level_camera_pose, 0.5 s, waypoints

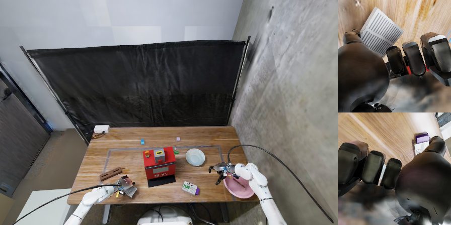R 332 1140 487, -28 92 -27, 24 -21 -95, 85, tips -8 -110 247, -8 -211 247, 13 -140 144, 30 -147 140, 45 -146 122. L -299 1264 455, -15 98 11, 51 -2 86, 65, tips -48 121 241, -49 200 242, -17 145 148, 0 151 137, 18 158 128. Camera 1340, 0 71 71, 100 -1 0
R583785372472592473524479405085t500500500i500500500m500500500r500500500l500500500 L425816364485598511551498586065t500500500i500500500m500500500r500500500l500500500

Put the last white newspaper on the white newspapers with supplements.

R583785372471592473524479405087 L477811362489598517549491587022
